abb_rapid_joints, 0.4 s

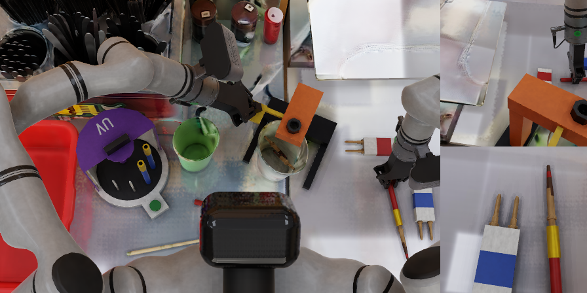R joints 39 78 -131 -66 -105 -81 14, 271 -329 12, -20 -3 -98, -13 99 0, 11. L joints -68 -72 144 84 65 41 -145, 367 -32 201, 10 -64 -76, -99 -14 -1, 0. Camera -62 38 1220, 33 0 -95, -1 -100 0
T_ROB_R: MoveAbsJ [39.1,78.5,-130.7,-66.4,-104.9,-81.2,14.2], vmax, fine, tool0;
T_ROB_R: g_MoveTo 10.7;
T_ROB_L: MoveAbsJ [-67.7,-71.9,144.1,84.3,65.3,41.0,-144.5], vmax, fine, tool0;
T_ROB_L: g_MoveTo 0.0;

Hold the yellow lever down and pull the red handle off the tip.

T_ROB_R: MoveAbsJ [37.6,71.4,-126.4,-73.1,-98.8,-84.9,10.6], vmax, fine, tool0;
T_ROB_R: g_MoveTo 0.0;
